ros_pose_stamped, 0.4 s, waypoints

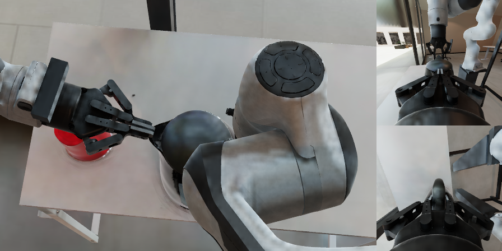R 363 -87 206, 0 0 -100, -99 15 0, 31. L 389 91 212, -17 -97 -15, -98 18 -1, 1. Camera 133 -3 1019, 32 3 -95, 8 -100 0
right_pose: {position: {x: 0.3629, y: -0.0871, z: 0.2056}, orientation: {x: 0.651, y: -0.759, z: 0.000, w: 0.000}}
right_gripper: {position: 0.0314}
left_pose: {position: {x: 0.3891, y: 0.0907, z: 0.2124}, orientation: {x: 0.483, y: -0.583, z: 0.423, w: 0.498}}
left_gripper: {position: 0.0012}

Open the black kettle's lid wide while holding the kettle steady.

right_pose: {position: {x: 0.3646, y: -0.0830, z: 0.2056}, orientation: {x: 0.654, y: -0.757, z: -0.001, w: -0.001}}
right_gripper: {position: 0.0239}
left_pose: {position: {x: 0.3870, y: 0.0665, z: 0.2044}, orientation: {x: 0.490, y: -0.573, z: 0.425, w: 0.501}}
left_gripper: {position: 0.0004}
